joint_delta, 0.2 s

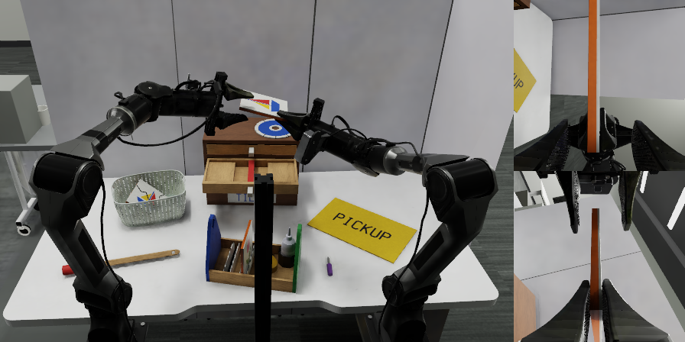R joints 20 73 -43 -50 -51 -37, 296 -65 408, 53 82 20, 3 -25 97, 8. L joints -23 77 -76 -71 48 -6, 299 20 436, 36 -90 -23, 2 -24 97, 47. Camera -657 28 870, 84 -3 -54, -4 -100 0

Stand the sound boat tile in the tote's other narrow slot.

R500500500500500500492 L495506501508487496501
